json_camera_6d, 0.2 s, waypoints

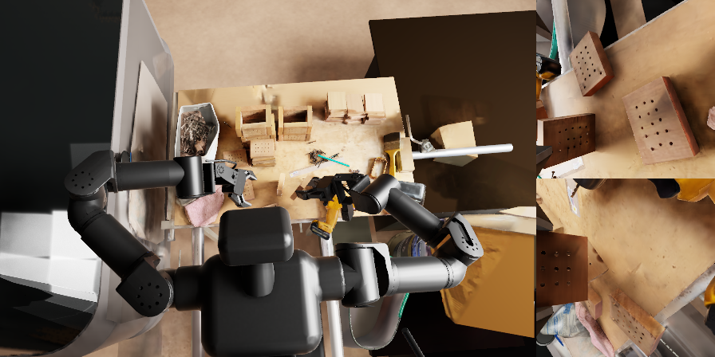R 127 35 1207, -78 1 62, -51 56 -65, 65. L -57 49 1167, 56 35 75, 19 -94 29, 88. Camera 1258, -1 -30 -95
{"right": {"position": [0.127, 0.035, 1.207], "rotation": [0.356, 0.831, 0.427, -0.513, 0.556, -0.654], "gripper": 0.065}, "left": {"position": [-0.057, 0.049, 1.167], "rotation": [-0.805, 0.022, 0.593, 0.190, -0.937, 0.292], "gripper": 0.088}}

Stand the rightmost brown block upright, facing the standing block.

{"right": {"position": [0.119, 0.028, 1.211], "rotation": [0.599, 0.589, 0.542, -0.364, 0.804, -0.470], "gripper": 0.025}, "left": {"position": [-0.057, 0.049, 1.166], "rotation": [-0.804, 0.017, 0.594, 0.194, -0.937, 0.289], "gripper": 0.088}}
